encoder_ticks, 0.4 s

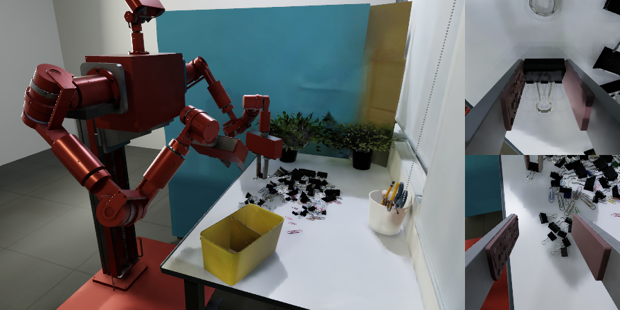R joints 144 -82 -119 -97 65 96 -20, 352 -29 160, 15 71 -69, 98 -21 0, 47. L joints -122 -88 141 -104 -31 120 -123, 379 228 25, -1 -2 -100, 86 -51 0, 31. Camera 667 -928 544, -32 88 -34, 94 34 0
3692,1110,699,940,2790,3138,1820,47,662,1050,3652,860,1690,3410,653,31

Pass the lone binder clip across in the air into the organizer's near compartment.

3692,1110,699,940,2790,3138,1820,45,584,911,3583,886,1625,3495,512,0
